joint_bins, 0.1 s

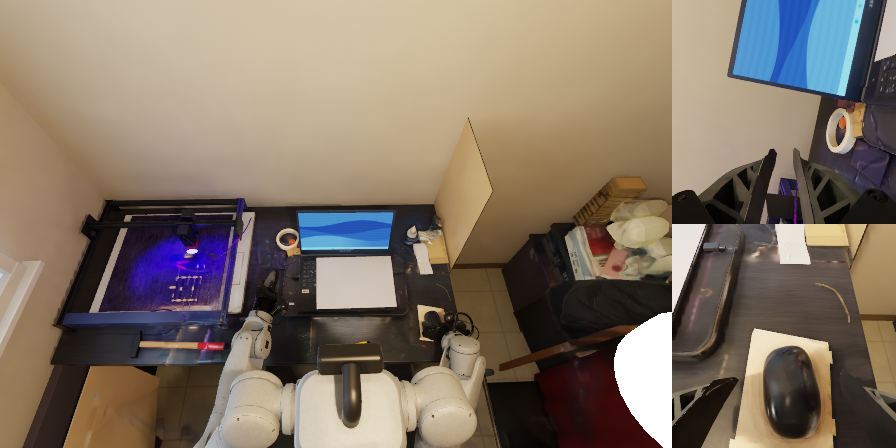R joints -124 -89 123 -135 -16 56 45, 299 -337 79, 64 -1 -77, 0 -100 1, 82. L joints 120 -61 -91 -121 50 4 -5, 446 222 179, 97 -19 -13, -17 -21 -96, 18. Camera -82 31 1292, 55 -2 -84, -2 -100 0

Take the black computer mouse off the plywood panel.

128 128 128 128 128 128 128 255 145 133 126 129 144 115 154 56
